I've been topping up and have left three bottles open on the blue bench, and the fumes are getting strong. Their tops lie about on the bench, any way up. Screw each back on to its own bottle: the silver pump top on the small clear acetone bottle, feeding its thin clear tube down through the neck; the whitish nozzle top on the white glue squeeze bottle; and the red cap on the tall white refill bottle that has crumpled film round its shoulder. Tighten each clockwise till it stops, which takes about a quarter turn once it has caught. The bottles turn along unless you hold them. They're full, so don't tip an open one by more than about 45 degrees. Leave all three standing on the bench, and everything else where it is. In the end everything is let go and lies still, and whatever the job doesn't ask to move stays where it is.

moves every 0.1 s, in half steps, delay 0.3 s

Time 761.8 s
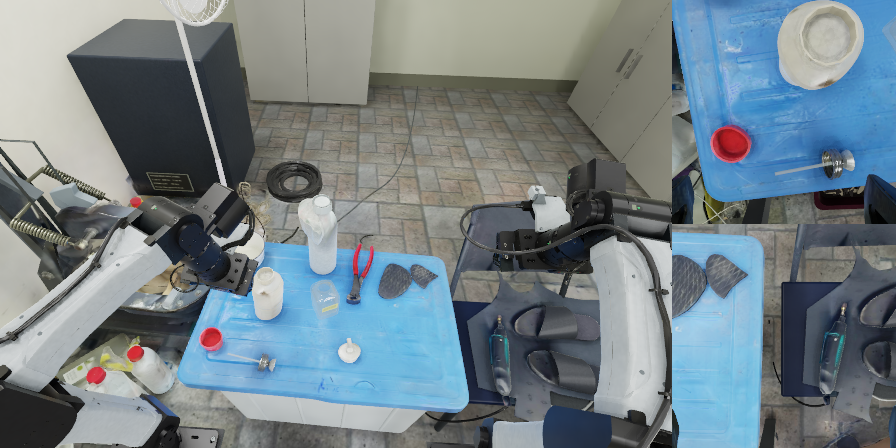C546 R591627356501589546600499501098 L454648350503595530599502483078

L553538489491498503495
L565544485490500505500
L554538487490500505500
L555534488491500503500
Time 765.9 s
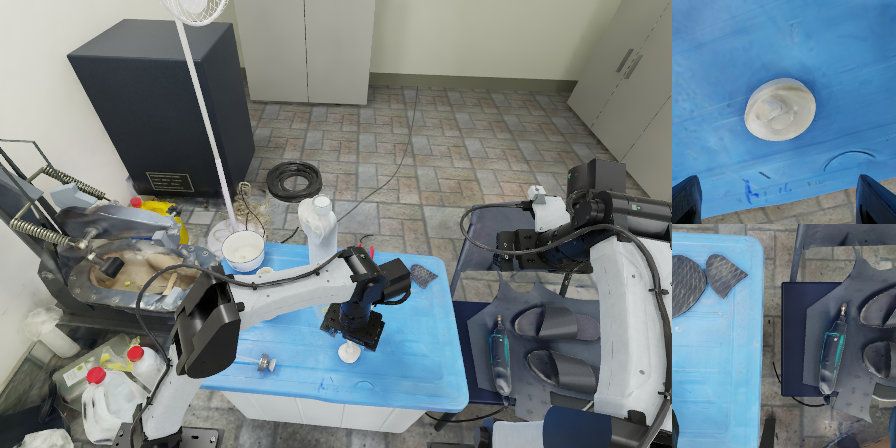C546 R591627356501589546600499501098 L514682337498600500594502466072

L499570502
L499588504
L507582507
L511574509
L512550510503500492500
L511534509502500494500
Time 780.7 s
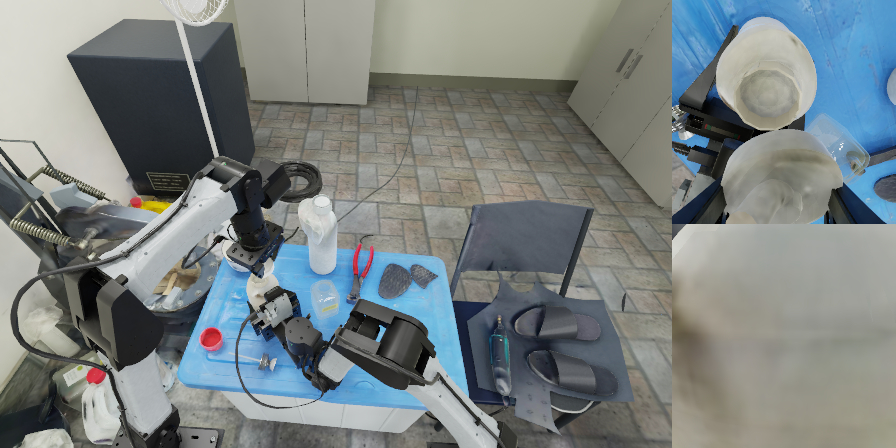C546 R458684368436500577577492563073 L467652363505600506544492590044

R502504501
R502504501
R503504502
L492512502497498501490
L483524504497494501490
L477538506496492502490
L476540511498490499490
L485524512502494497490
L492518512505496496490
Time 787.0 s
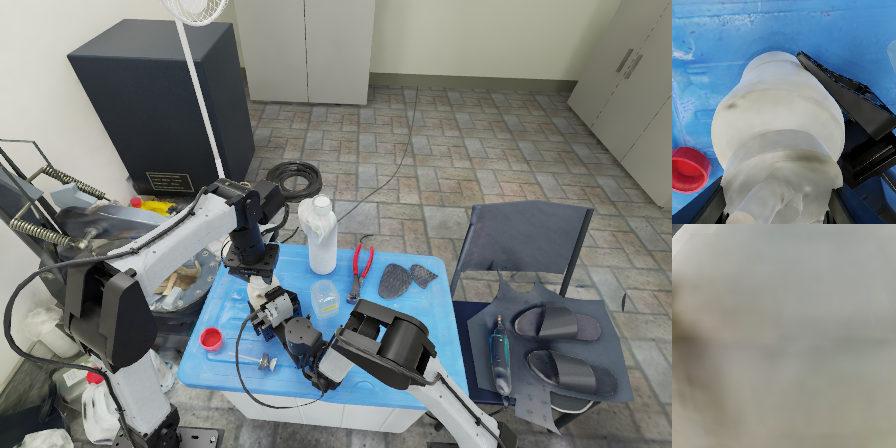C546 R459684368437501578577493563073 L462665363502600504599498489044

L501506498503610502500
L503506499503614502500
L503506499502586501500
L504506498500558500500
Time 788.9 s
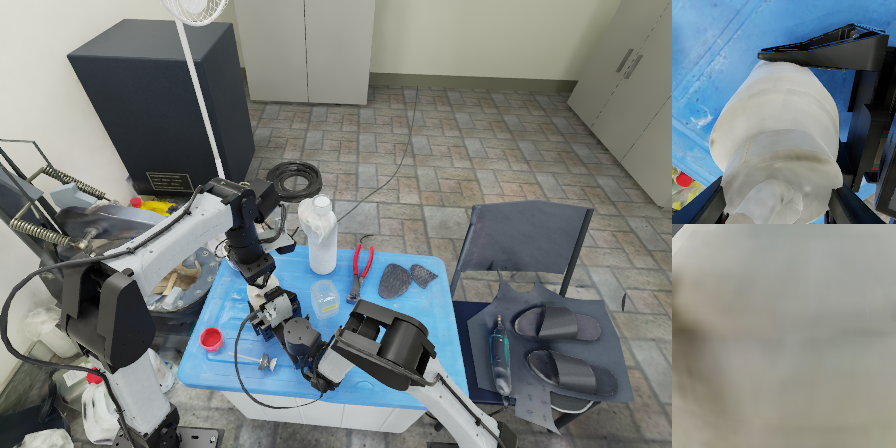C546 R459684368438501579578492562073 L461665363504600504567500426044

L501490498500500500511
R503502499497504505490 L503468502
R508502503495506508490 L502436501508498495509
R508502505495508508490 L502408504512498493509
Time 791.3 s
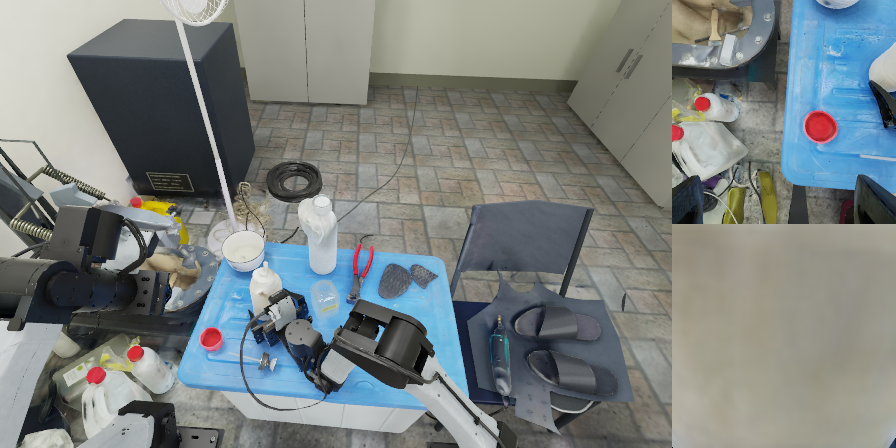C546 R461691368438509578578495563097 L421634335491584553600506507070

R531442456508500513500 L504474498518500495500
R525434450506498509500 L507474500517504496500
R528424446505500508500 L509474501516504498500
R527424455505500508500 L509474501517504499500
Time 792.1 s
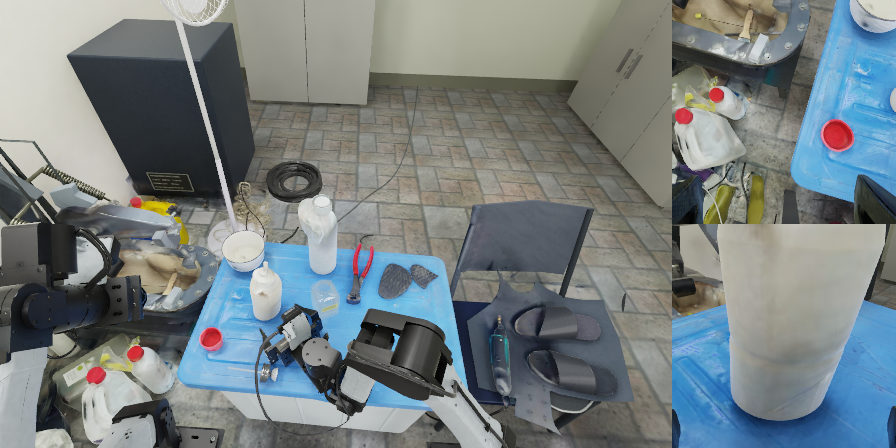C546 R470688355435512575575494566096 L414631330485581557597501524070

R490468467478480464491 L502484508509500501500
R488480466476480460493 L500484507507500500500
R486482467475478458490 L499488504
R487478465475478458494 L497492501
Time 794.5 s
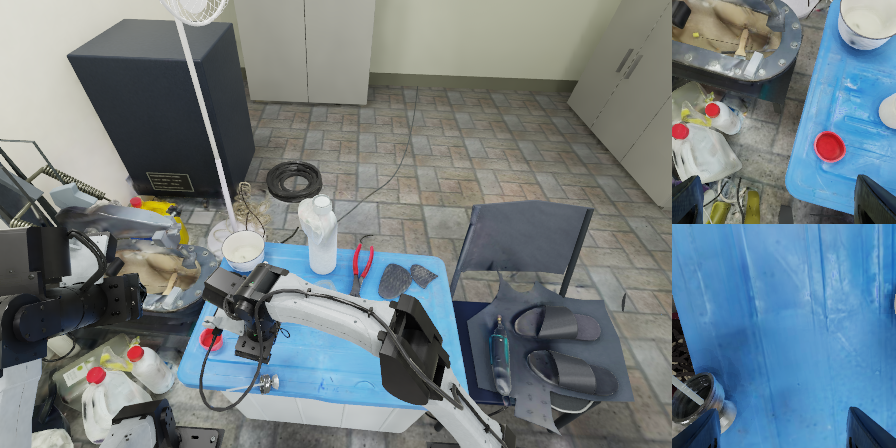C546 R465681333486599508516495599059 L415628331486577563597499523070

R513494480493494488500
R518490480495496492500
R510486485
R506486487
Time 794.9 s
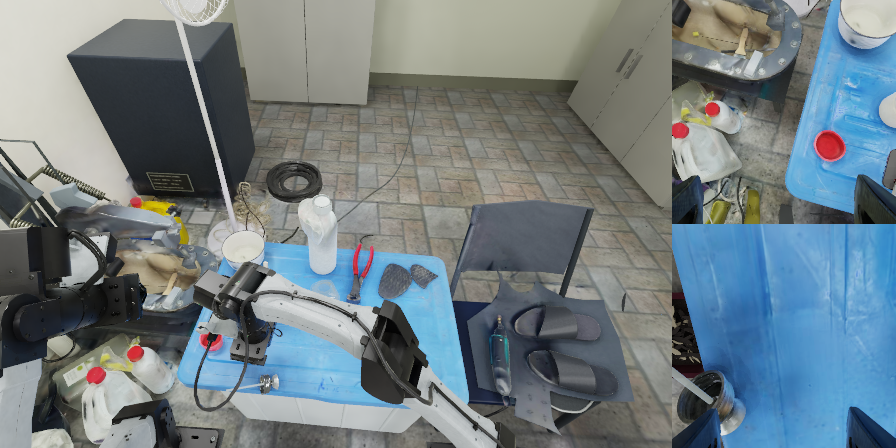C546 R464682331494600503512498599059 L415628331486577562597499523070

R503486488
R502486489
R502486494
R499486497
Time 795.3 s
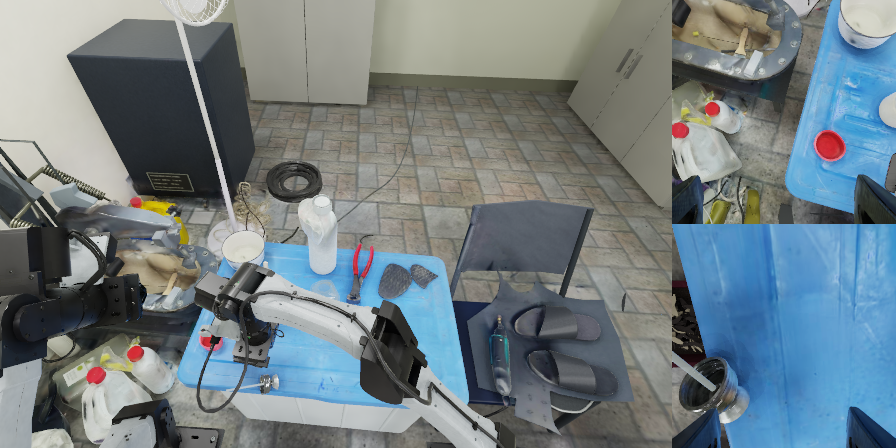C546 R466683330497600501512499599059 L415628331486577562597499523070

R499486502
R499486502
R498486503
R498488503
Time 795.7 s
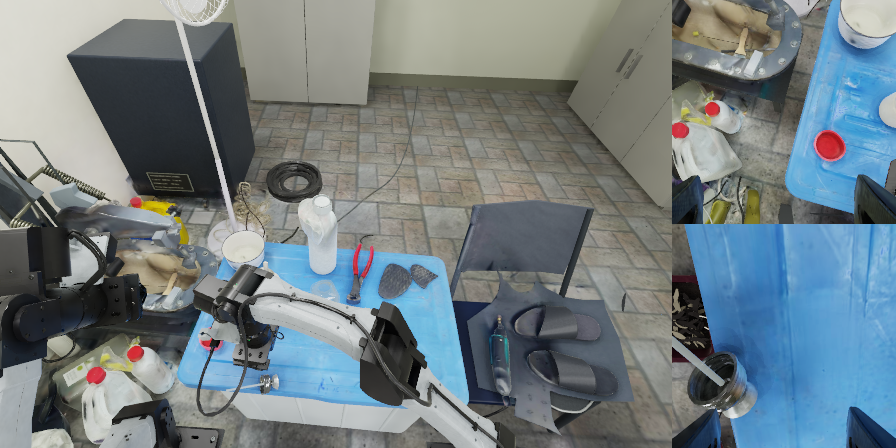C546 R466683329498600501510500599059 L415628331486577562597499523070

R498488503
R498490503
R499494502
hold
hold
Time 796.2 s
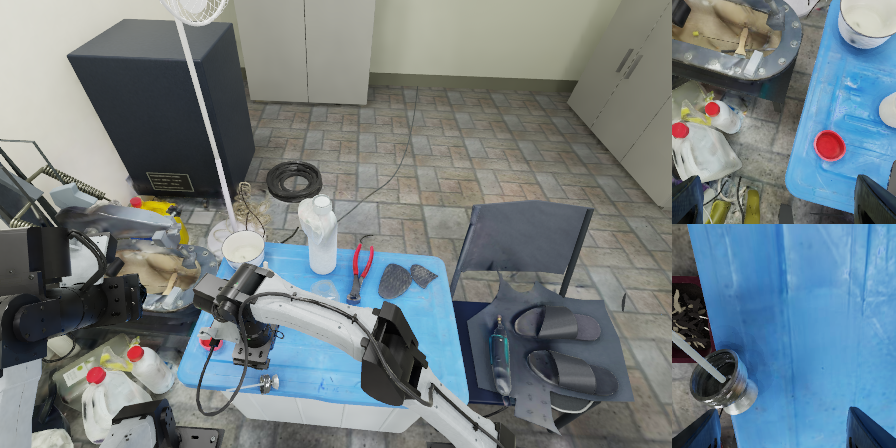C546 R466682329497600501510499599059 L415628331486577562597499523070

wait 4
R500508493498492499500
R502512487499482497500
R505522474499468494500
R504528464499456494500
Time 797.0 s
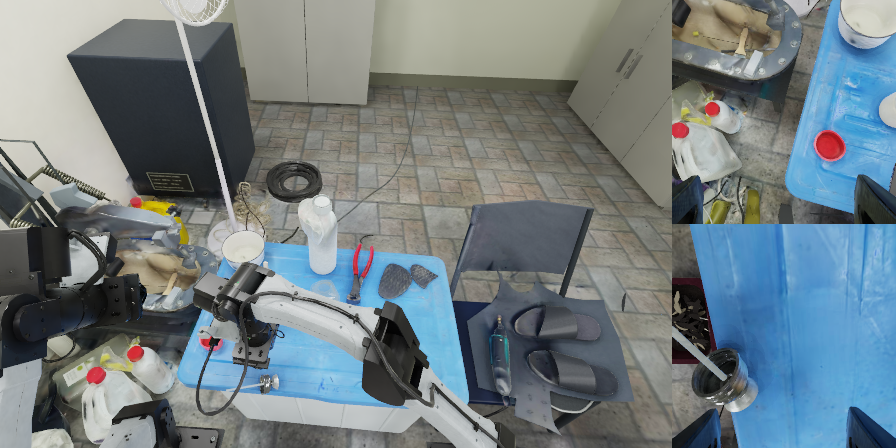C546 R466681329496600501510499599059 L415628331486577562597499523070

R502532456499448494500
R499532454499444497500
R498536458499446497500
R498542466499450497500
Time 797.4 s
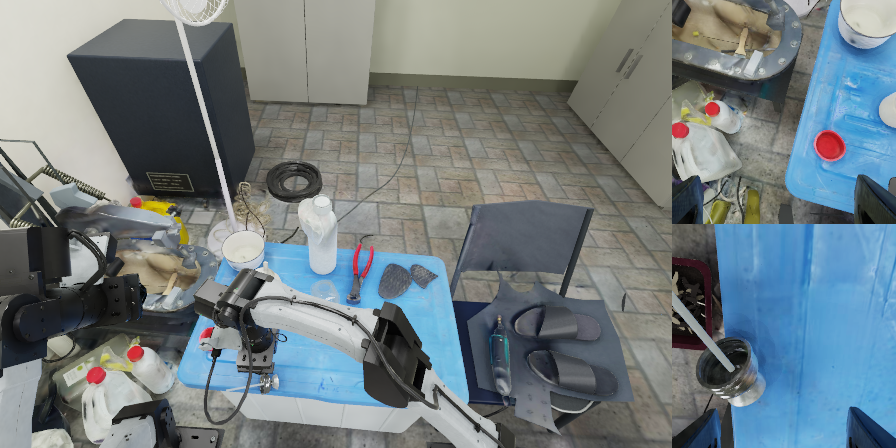C546 R468684325500600500496500600059 L415628331486577562597499523070

R496548476500464500500
R495554485500474500500
R494546491501484503500
R491534496501490503500
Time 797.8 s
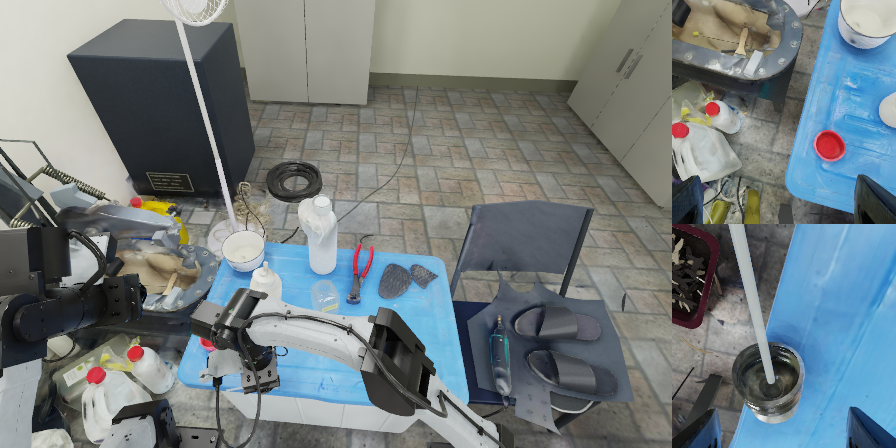C546 R468689319502600499472502596059 L415628331486577562597499523070

R491522496501494503500
R493512496
R497512493
R503512492
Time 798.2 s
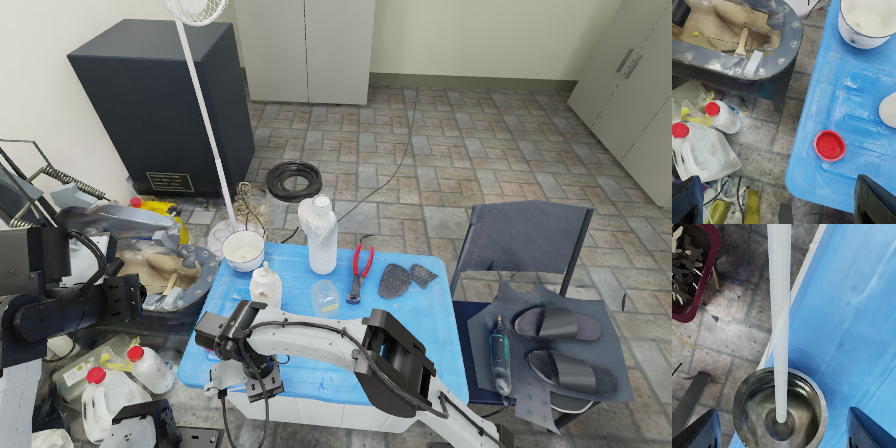C546 R469695318502600499464502593059 L415628331486577562597499523070

R503510492
R503510492
R503508492499498497460
R503508495499500497460
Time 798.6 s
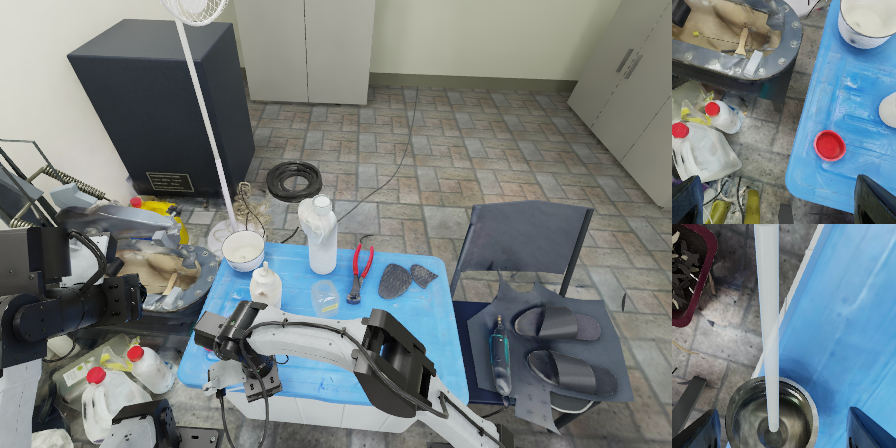C546 R468695319500600499464501593059 L415628331486577562597499523070

R502508497499500497460
R503506499499500497461
R503506499499500497461
R503506499499500497461
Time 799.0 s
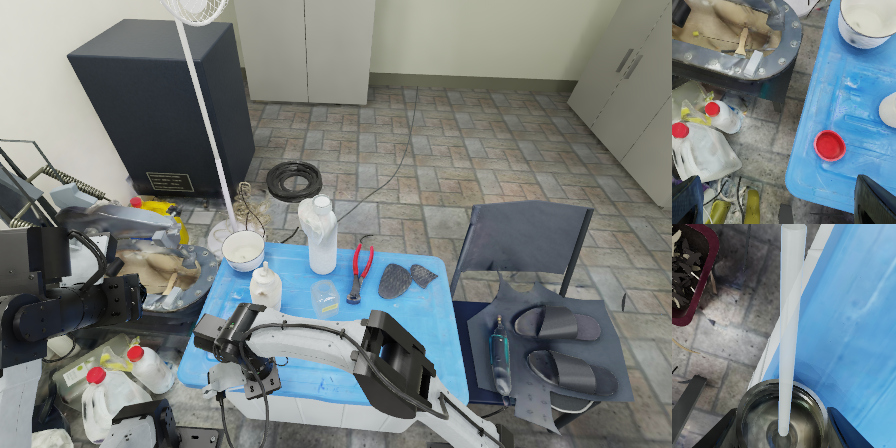C546 R468696318501600499463501593039 L415628331486577562597499523070

R503506499
R503506499
R503496499 L502500501
R503486499
R506462502498504499490 L511504502504500498500
R507440504497506501490 L518506502505498496500
R517432514494518501490 L533512505509496494500
R531430522491528503490 L536518507511492490500
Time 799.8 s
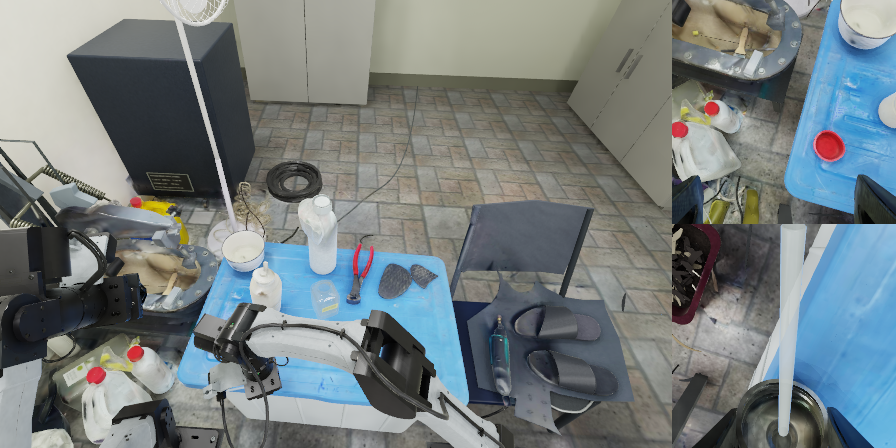C546 R468695318501600499463501593039 L415628331486577562597499523070

R547442531486542503490 L537520510515484488500
R555446543484552506490 L532516513519476486500
R562454545482558505490 L535514516524472482496
R559462541481560507490 L531512518526466479500
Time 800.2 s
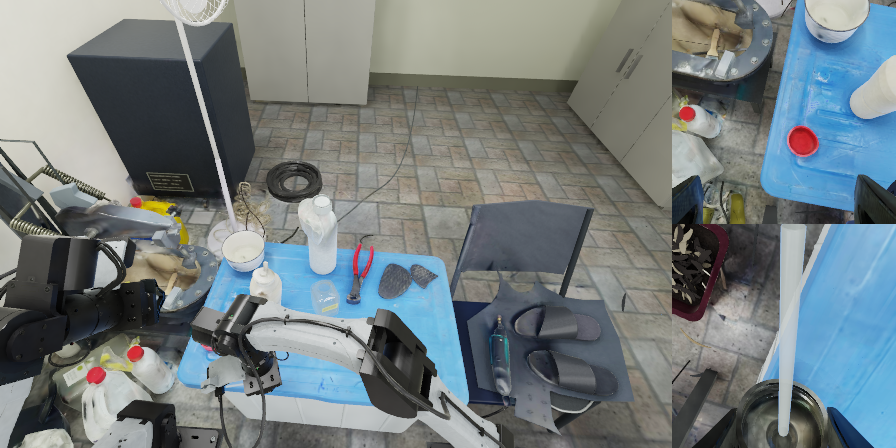C546 R470689318502600496467504594039 L424630331495576565599494515070

R554466538481560507490 L533510519530464476500
R551468535480560509490 L536508518532462473500
R546466539482560512490 L542508520537462469500
R545466541482560512490 L546508521540460464500
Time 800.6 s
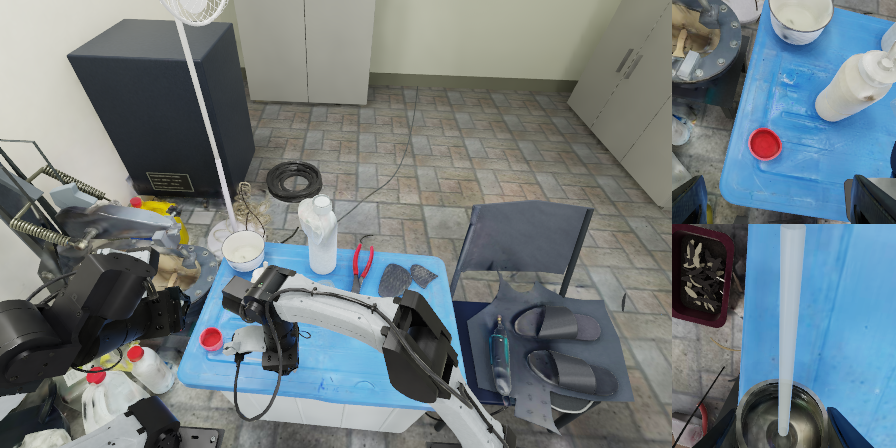C546 R480684325500599488493512599039 L435634331502572569598484514067

R542464542483560511490 L554508523544462462495
R541464543483560511490 L560504522546464458495
R542468539483556511490 L563502524547466457500
R543470537483554511490 L569502523547468457500
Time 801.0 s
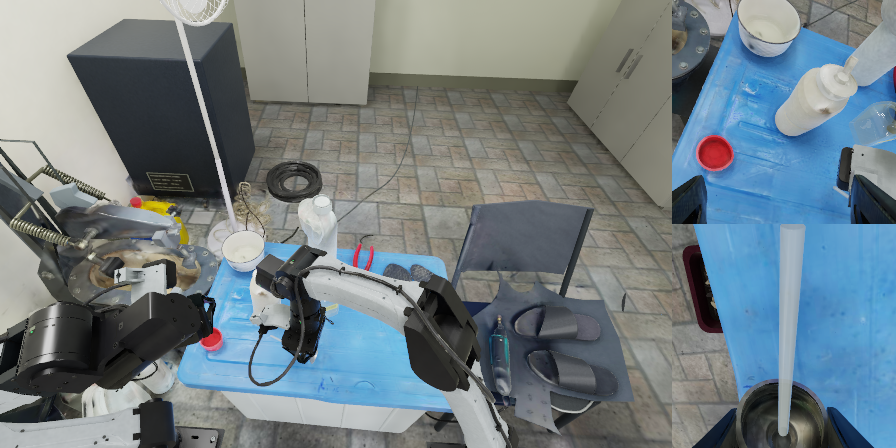C546 R489682331494598479520522595039 L445637332507563578593469518066

R529472528489544510490 L551496521540474464500
R523472527491540511490 L556498520536478466500
R525472528491540511490 L559500519535482468500
R526474526489540510490 L561506516535486472500
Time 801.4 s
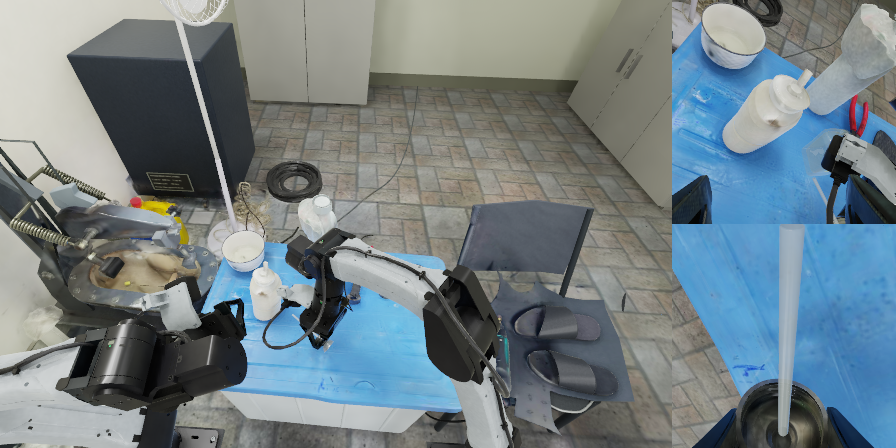C546 R497679337486596474544530585039 L458640334507548588584450521063

R531472532489542510490 L567510517532488476500
R533472533490544508490 L572512518531490477500
R531472530490540508490 L566508516527490480500
R533472531490542508490 L566510516526492481500
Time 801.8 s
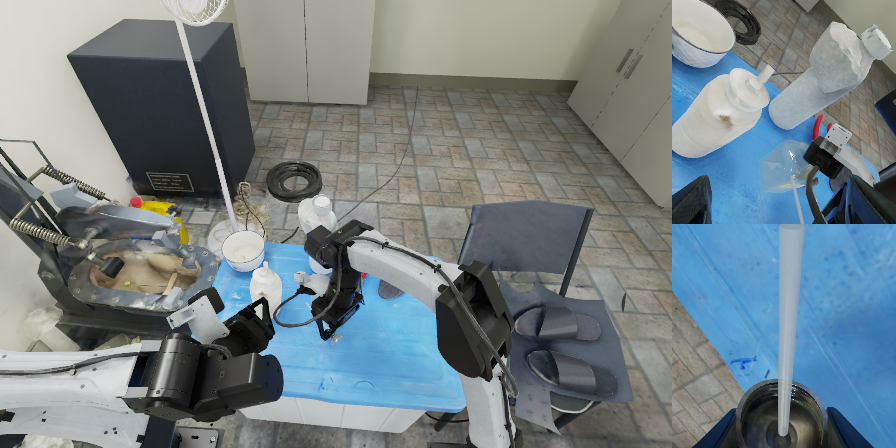C546 R502678341480594471558535574039 L468642336506536593574436520063

R536472533487544508490 L570512517526492486500
R532474528488540507490 L555512514523492491500
R535472530488542507490 L560514515520492491500
R537472527486544507490 L561514516521492490500
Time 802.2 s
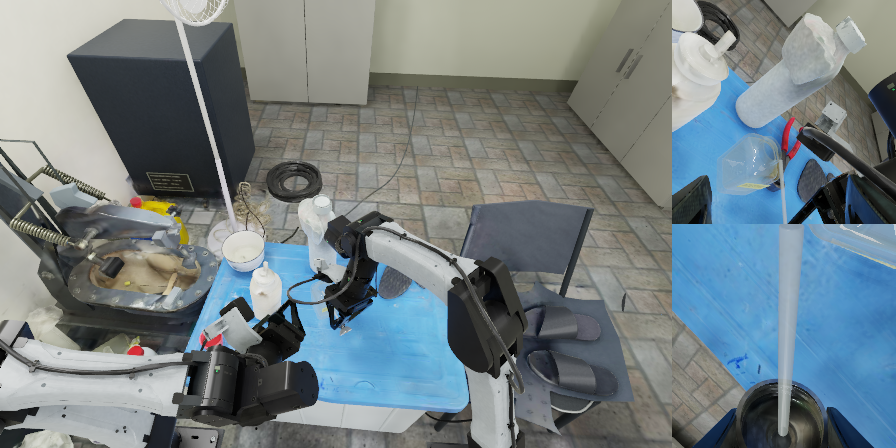C546 R507676346473592471570540559039 L481646338507527596567427515063

R534472522488538507490 L549514513519492493500
R539472525487542506490 L552516515519492493500
R540472523487544506490 L554514516517490492500
R535474520487538506490 L545514515515490495500
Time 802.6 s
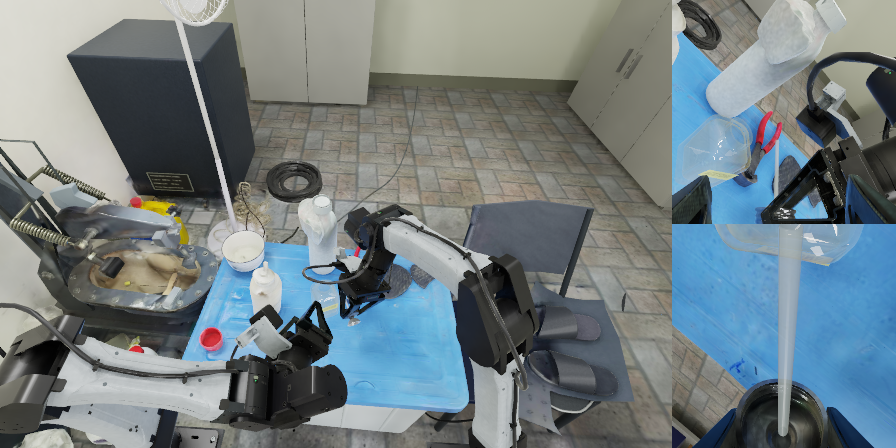C546 R513674351466589471579544542039 L493651340508520598562422511063

R538472522487540506490 L551514517513490494500
R537472524487540506490 L557506518517490489500
R532472521488536507490 L551504517514490490500
R528474516491532506490 L553512518514492493500
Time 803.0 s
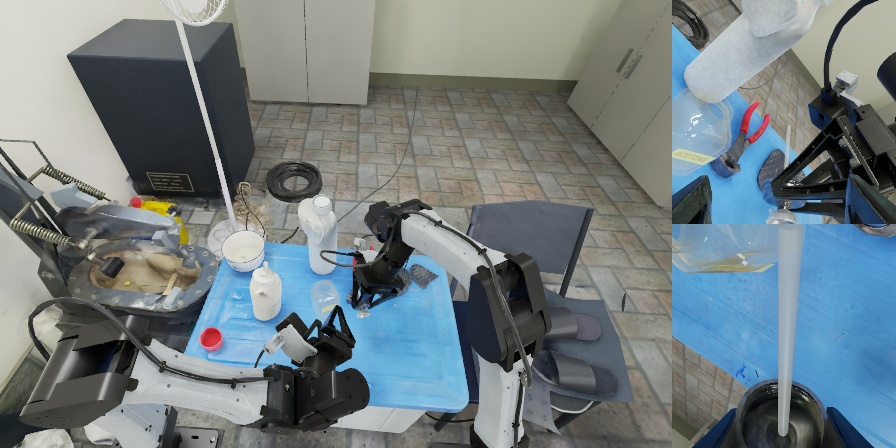C546 R519673355460587473585547524039 L502656342507515599560420507063

R521474511492526505490 L556508517514490490500
R516476508492522505490 L556508517513490492500
R513478506495518504490 L550510515512492493500
R508480505498514503490 L536506514509492494500
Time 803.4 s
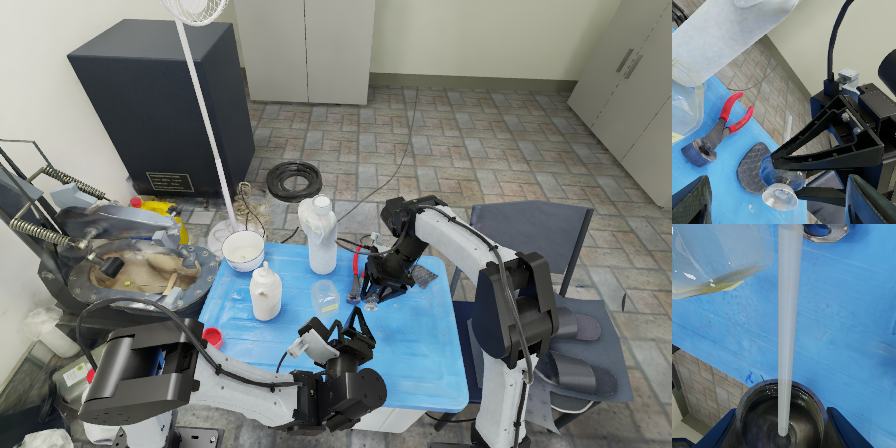C546 R524672359455586475587549509039 L512660344507509599556417504063

R507480504499510504490 L527506513508492495500
R505480503499508504490 L522506510506492499500
R507480504499508504490 L516506508504492501500
R507482504501508503490 L510508507503494502500
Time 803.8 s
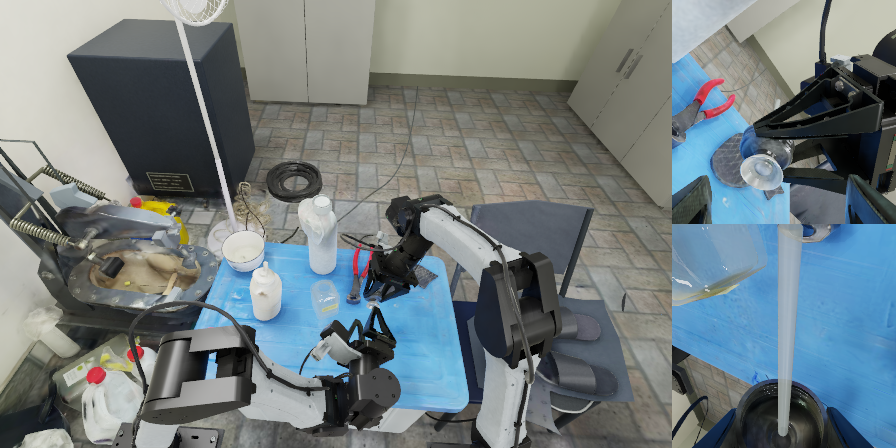C546 R525671359453585475587549502039 L522663346506504600551414501063

R505482503501506503490 L507510507504494505500
R501486503 L506514506504494505500
R499492502 L508514505503494507500
R499496504 L508514505501494506500
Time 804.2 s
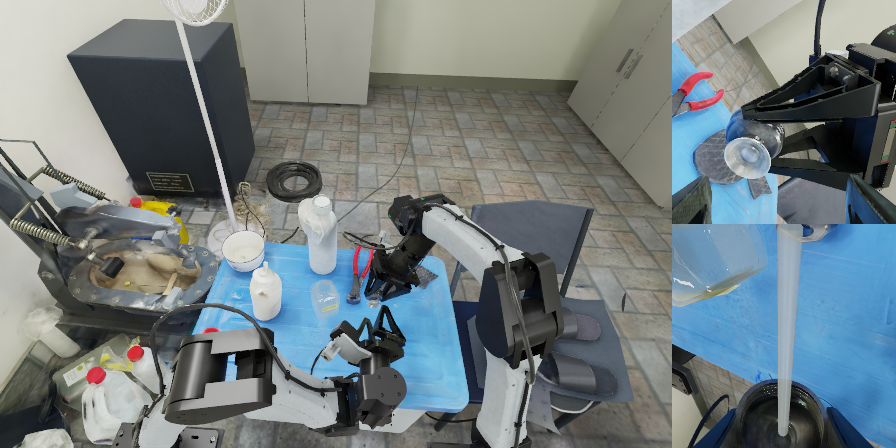C546 R526670360452584476587550499039 L526663347505502600548412500063

R499498504 L504510505501494506500
L499510504501494506500
L493514503500496507500
L493514503499496509500
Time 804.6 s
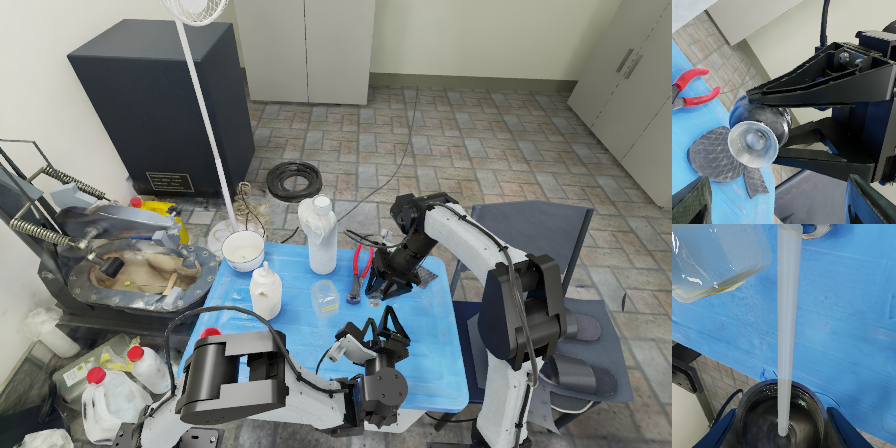C546 R526669360451584477586550499039 L529663348504501600547412499063

L492512502499496509500
L493512503499496509500
L494512501500496507500
L496512499500498507500
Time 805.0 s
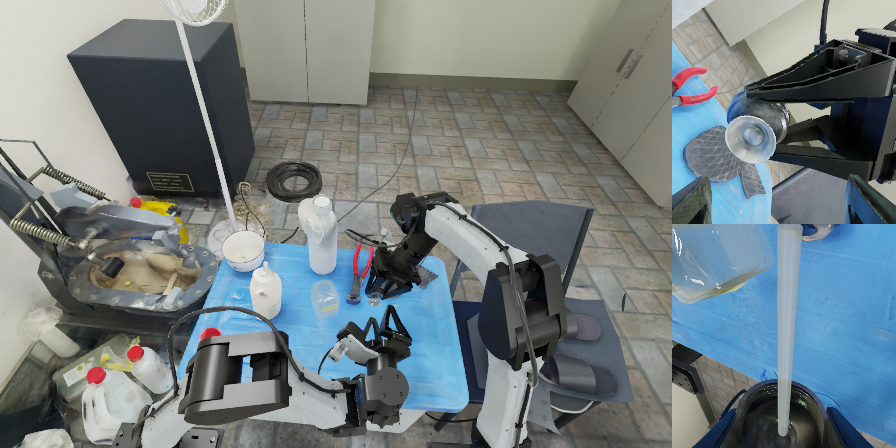C546 R526668360451584477586550499039 L529663348504500600547412499063

L497510501501498506500
hold
hold
hold
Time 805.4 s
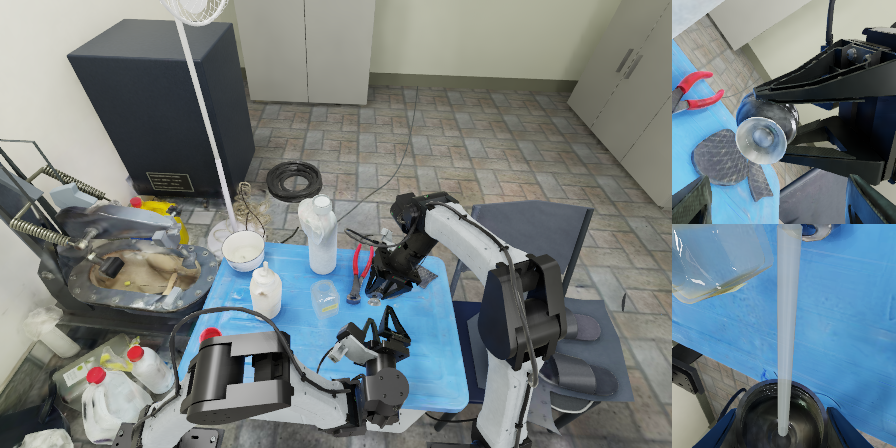C546 R526668360451584477586550499039 L528665348502501600550413499063

hold
hold
hold
hold
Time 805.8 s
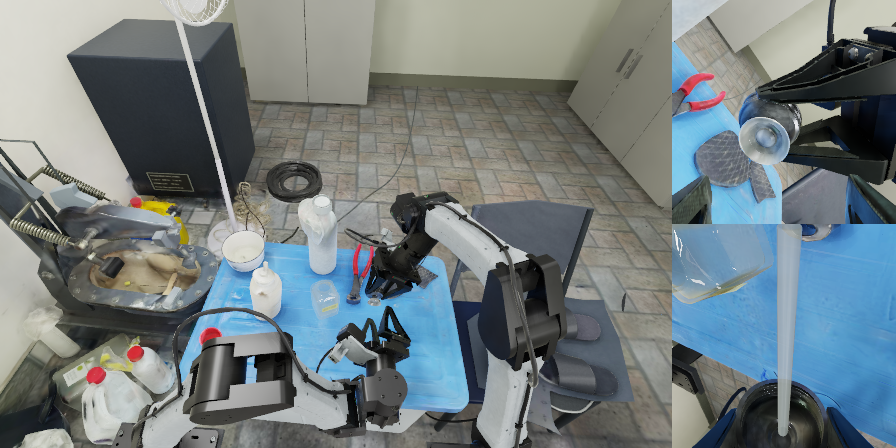C546 R526668360451584477586550499039 L528665349502500600550413499063

hold
L500506514
L501510532499504502500
L501512546
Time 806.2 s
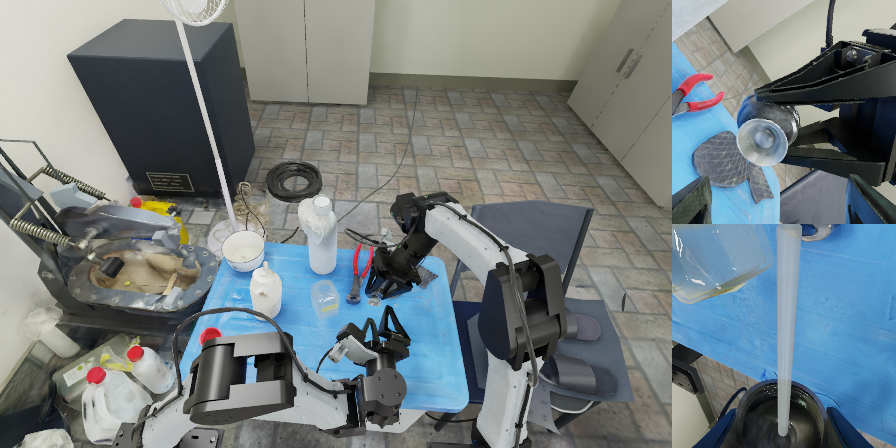C546 R526668360451584477586550499039 L528665349502500600550413499063

L506510549500508500500
L512512544500510500500
L516510530500512500500
L519502522501510498500
L520494518501510496500
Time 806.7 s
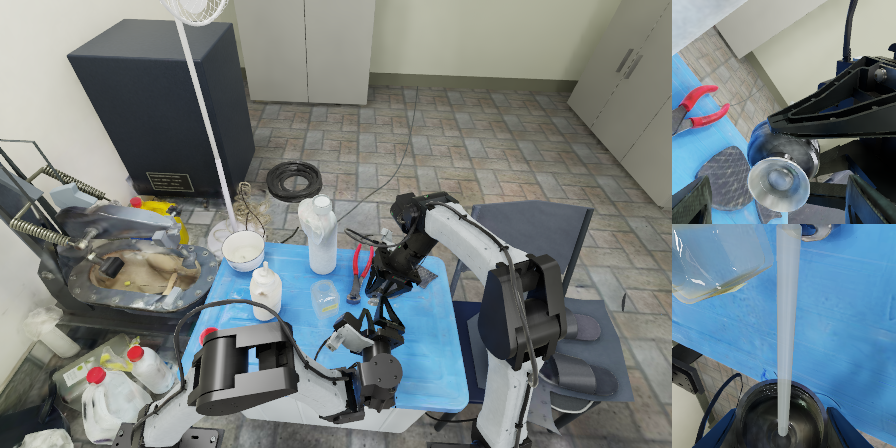C546 R526668360451584477586550499039 L526667356499500600551414501063

L520492518501508496500
L519492519501508496500
L517494518501508496500
L516498513501508498500
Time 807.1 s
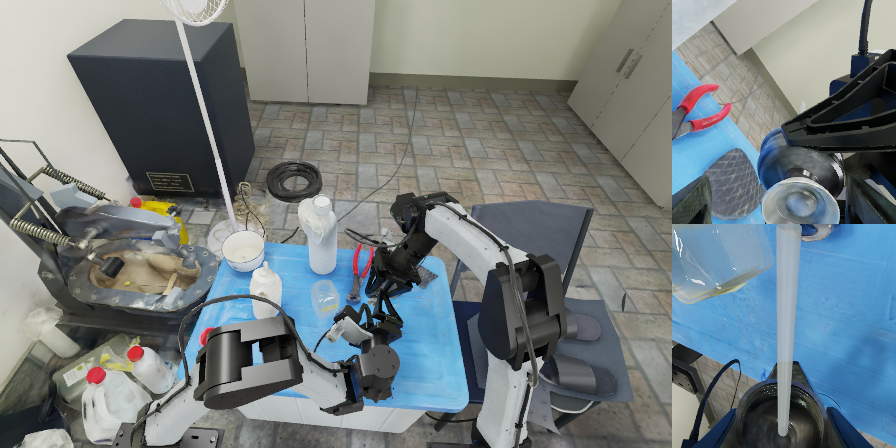C546 R526668360451584477586550499039 L526668360501501600552414500063

L515498510501506498500
L516496508499506497500
L515492507501506496500
L516492505501506496500
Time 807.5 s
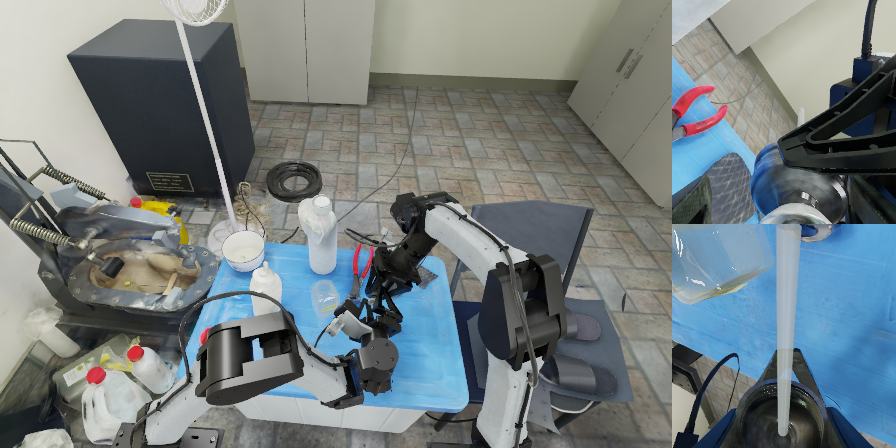C546 R526668360451584477586550499039 L526668363502500600551414500063

L515492503499506497500
L515492503499506497500
L516494501501506498500
L514492500501506498500
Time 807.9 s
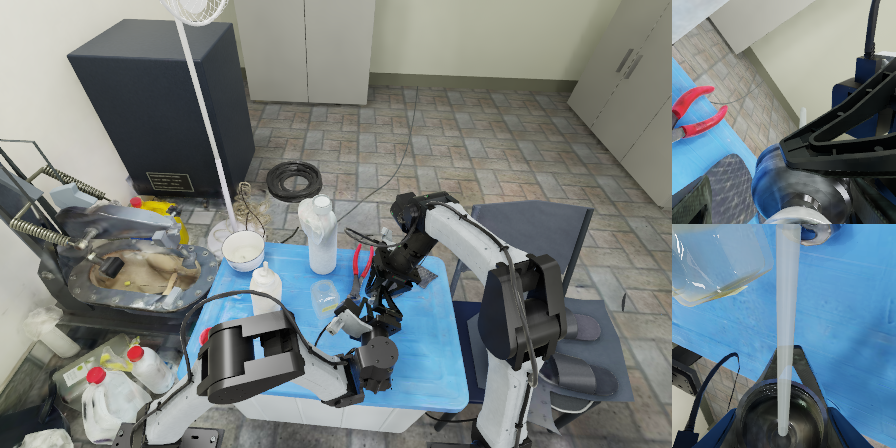C546 R526668360451584478586550499039 L527669364502500600551414500063

L514494500501506498500
L512496500
L510496499
L507498500
L504500498
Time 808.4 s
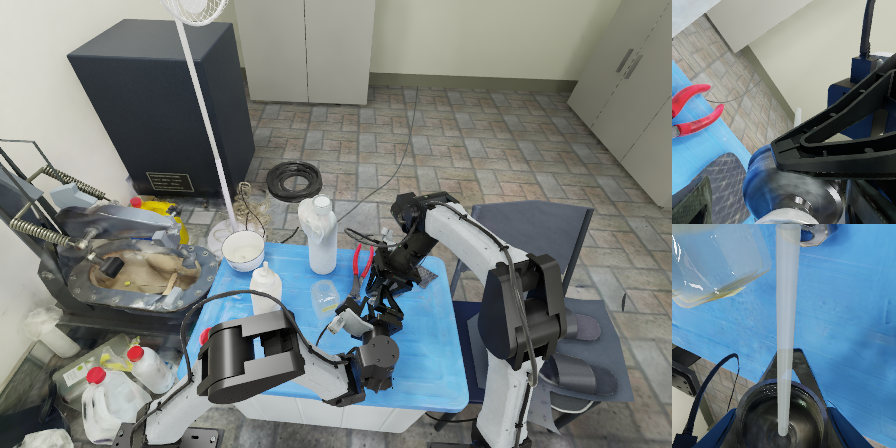C546 R526669361451584478587550499039 L527668364502500600550414499063

hold
hold
L503500499500502500460
L503500499500502500460
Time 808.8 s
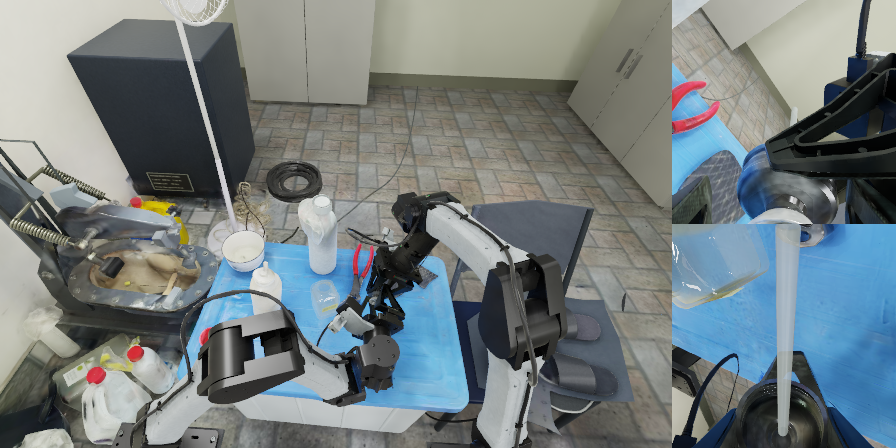C546 R526669361451584478587550498039 L528668364504500600550413498062

L498504499499500502460
R497498498 L497504498499500502461
L497504498499498502461
L497504498499498502461
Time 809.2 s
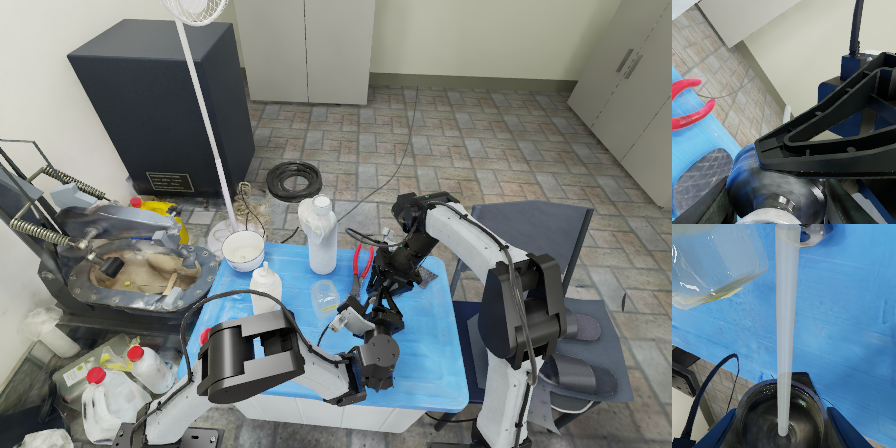C546 R527669361451584478587550498039 L529667364505500600549413497040

L496504499
L496504499
L496504499
L496504499
L496504499
L496504499
R498496499502500501520 L496504499
R501494498502500501520 L496502499
R512476503502500501519 L496502499
R530462510506500499500 L497496501
R548440517513500502500 L494492501
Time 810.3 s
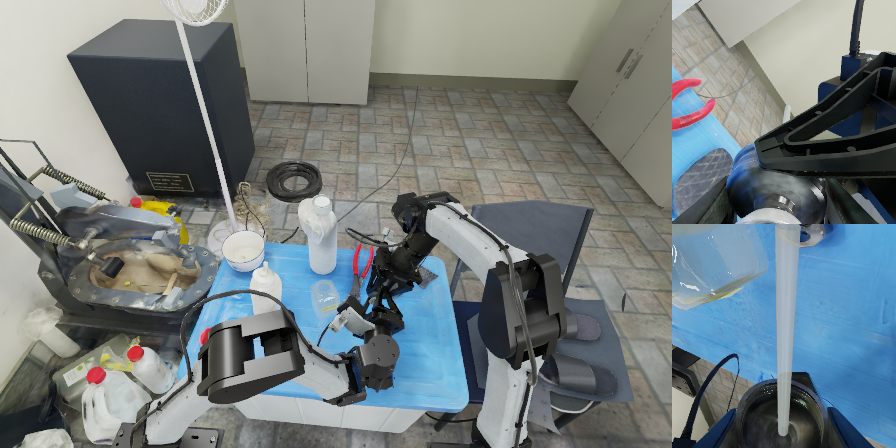C546 R526669360450584477586550498048 L529668364505500600550413498040

R558428516517500506500 L494494501499500497490
R556438510518498505500 L494494501
R550444504521498504500 L490484501495502497490
R545450501524496506500 L482470502490500493490
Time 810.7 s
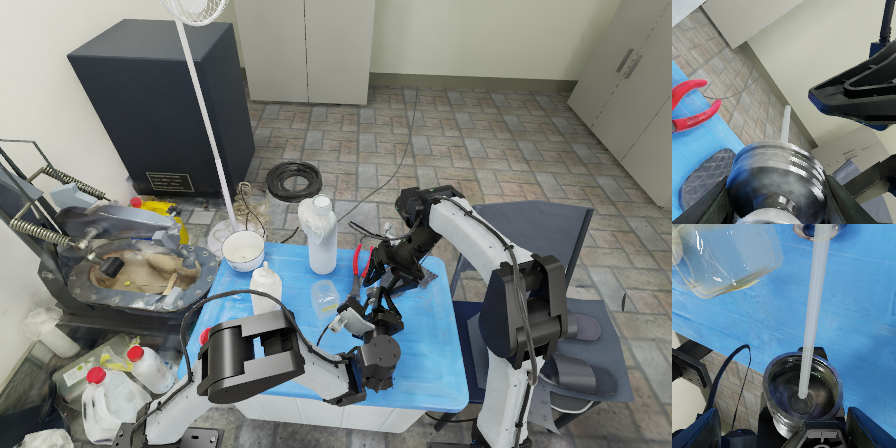C546 R527663361448582478585553498059 L528668364504501600551414499040

R537464502524496504500 L471454505484500492490
R532476506521498501500 L464440508482500488490
R523494505523498494500 L456442509476500489490
R518508509527500491500 L450456508471500493490
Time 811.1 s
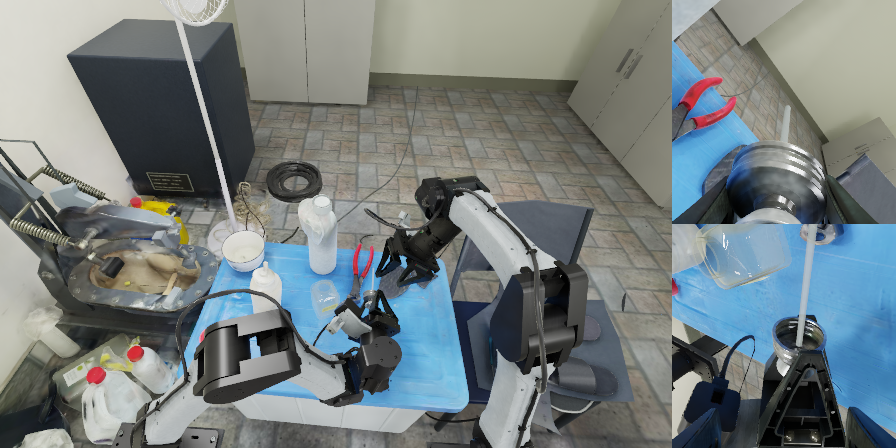C546 R533655362443580483582558501059 L526670364504505600554416502040

R515514514540504486510 L445466507467500495490
R516514527555508481510 L442468505464500496490
R510516533565512478511 L439462506460500495490
R508518543570514476506 L440452504458500494490
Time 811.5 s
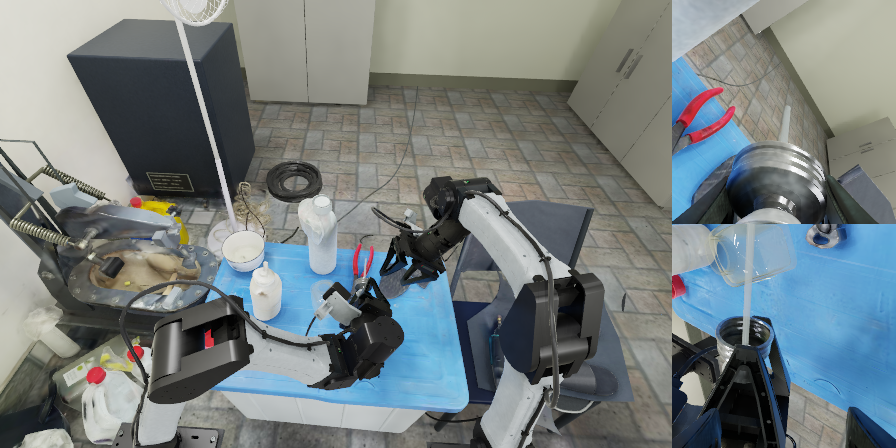C546 R534654361441580488580559504061 L520661365505516599549414511040

R505520551572518478510 L437446502452500493490
R502520559574520479507 L435448498449500493490
R500518559575522480510 L436456492444500495490
R495514559578524479507 L438464489441500495490
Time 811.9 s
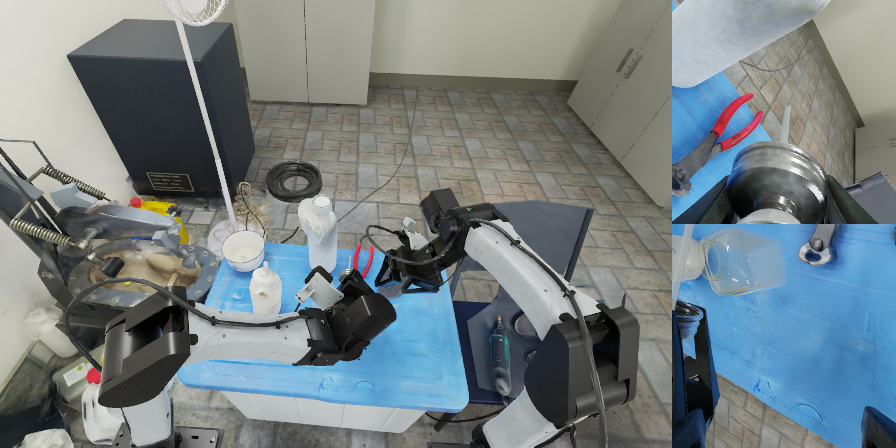C546 R533657357446584506584552516074 L511657367504534594549417528040

R489510557581526481510 L447472482440502497490
R485504557582526484507 L452476478438502496490
R480502554582528487509 L461482472439502494490
R476498551583530490506 L470488469439502494490
